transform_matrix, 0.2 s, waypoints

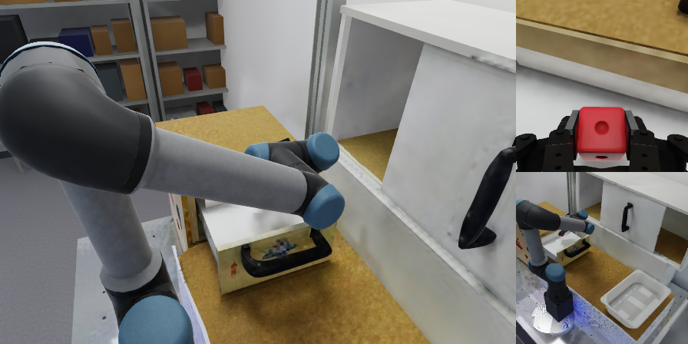R 325 335 193, -23 62 -75, 95 31 -3, 31. Camera 40 -358 768, 30 77 -57, 93 -37 0
matrix: -0.216 0.949 -0.228 0.325 0.716 0.313 0.625 0.335 0.664 -0.028 -0.747 0.193; gripper: 0.031

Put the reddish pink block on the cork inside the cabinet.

matrix: -0.043 0.993 -0.106 0.369 0.837 0.094 0.538 0.327 0.545 -0.066 -0.836 0.247; gripper: 0.000
